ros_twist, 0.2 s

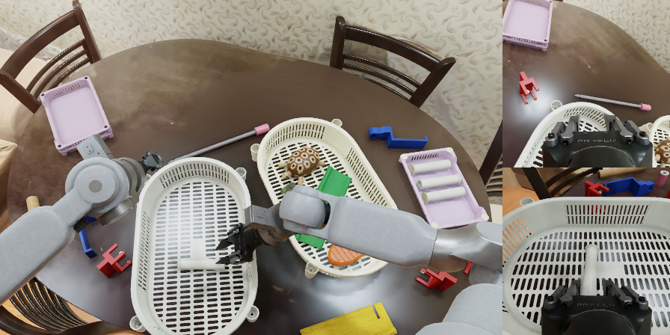R 407 -48 74, 15 63 -76, 97 -23 0, 33. L 608 45 248, 61 -24 -76, 12 -92 38, 39. Camera 66 -25 1026, 50 -16 -85, -30 -95 0

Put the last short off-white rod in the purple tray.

right_twist: {linear: {x: 0.016, y: 0.055, z: -0.072}, angular: {x: 0.00, y: 0.00, z: -0.13}}
right_gripper: {position: 0.046}
left_twist: {linear: {x: 0.000, y: 0.000, z: 0.000}, angular: {x: 0.00, y: 0.00, z: 0.00}}
left_gripper: {position: 0.040}
